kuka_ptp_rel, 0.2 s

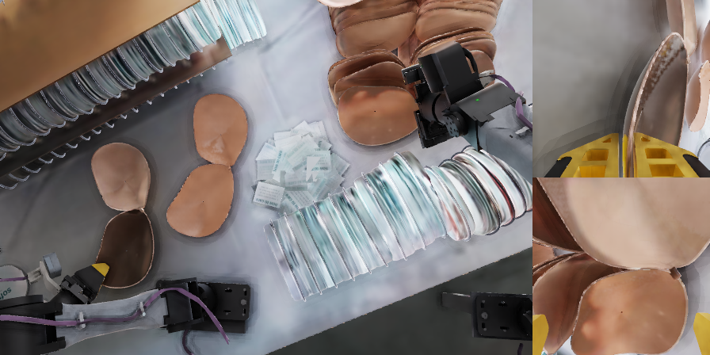R joints 27 104 71 -29 -1 97, 383 -109 87, 41 22 -89, -84 -29 -46, 92. L joints 104 119 63 -77 38 74, 50 526 37, 73 -37 -58, 35 -53 77, 5. Camera 54 20 932, 21 18 -96, 4 -98 -17

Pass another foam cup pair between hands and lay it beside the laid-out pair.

R: PTP_REL {A1 0.01, A2 -0.02, A3 -0.07, A4 0.08, A5 -0.08, A6 0.01}
R: GRIP(93.0)
L: PTP_REL {A1 0.07, A2 0.00, A3 0.04, A4 -0.08, A5 -0.12, A6 -0.15}
L: GRIP(0.0)
